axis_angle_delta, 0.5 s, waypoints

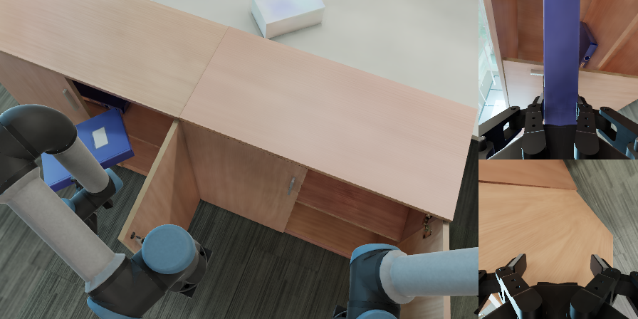R 250 -544 -70, 9 42 -90, -49 -77 -41, 85. L 177 737 -158, 77 59 -24, -9 -27 -96, 35. Camera -133 15 1213, 37 16 -91, 39 -92 0

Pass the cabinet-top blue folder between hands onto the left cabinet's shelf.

right position: -1.6 0.5 -0.7; rotation: 0.95 -0.23 0.20 5.7; gripper: 8.5
left position: 13.5 -4.6 -13.0; rotation: 0.14 -0.18 -0.97 35.4; gripper: 0.0
